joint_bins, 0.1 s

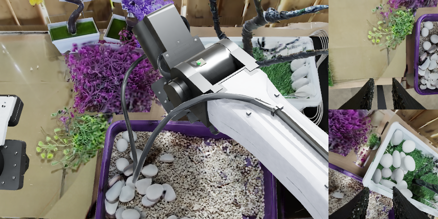R joints 34 102 88 -51 21 -3, 388 -40 177, 53 -8 -84, 42 -84 34, 33. L joints 7 67 58 -61 10 9, 251 234 169, 36 -12 -93, -8 -99 10, 26. Camera 36 6 762, 46 0 -89, 0 -100 0

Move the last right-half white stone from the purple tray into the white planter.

128 129 130 127 128 128 90 128 128 128 128 128 128 70
